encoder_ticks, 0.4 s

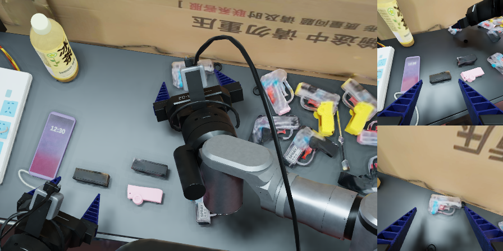R joints -56 -26 79 -85 5 50 -7, 480 31 56, 75 32 -58, 39 -92 0, 102. L joints 3 71 -71 -135 -56 56 -9, 230 202 91, 79 -21 -57, -26 -97 0, 78. Camera 144 -16 1139, 22 3 -98, 15 -99 0
1415,1753,2948,1079,2107,2616,1968,102,2084,2854,1235,512,1409,2691,1940,78

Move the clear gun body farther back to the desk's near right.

1426,1826,2922,1140,2130,2702,2010,103,2084,2854,1235,512,1409,2691,1940,80
